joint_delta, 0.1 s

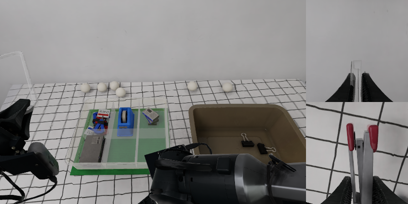R joints 70 101 -62 -9 52 57, 137 2 75, 10 3 -99, 30 -95 1, 18. L joints 5 40 -9 20 -29 70, 267 283 269, 100 -6 0, 0 0 -100, 6. Camera 13 18 546, 69 2 -73, 0 -100 -3

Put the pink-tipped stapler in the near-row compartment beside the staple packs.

R501494498503505501495 L500500500500500500494
